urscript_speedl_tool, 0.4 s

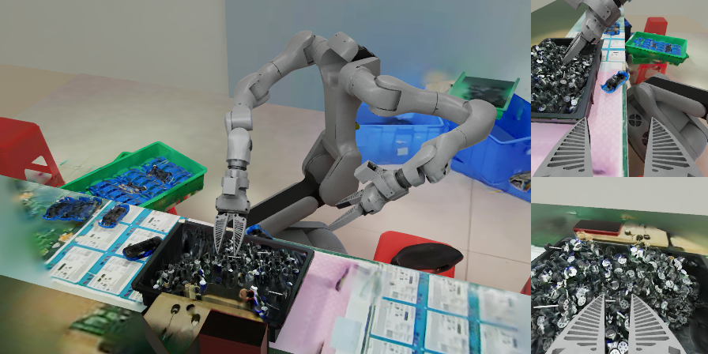R -112 1063 1177, -10 66 -75, -99 0 13, 40. L 214 1015 1275, -67 71 22, 31 1 95, 100. Camera 1178, 0 56 83, 100 0 0

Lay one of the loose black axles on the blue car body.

speedl(in_tool([0.002, -0.001, 0.004, 0.01, 0.00, 0.01]), a=5) # right
rq_move(216) # right
speedl(in_tool([0.000, 0.000, 0.000, 0.00, 0.00, 0.00]), a=5) # left
rq_move(40) # left
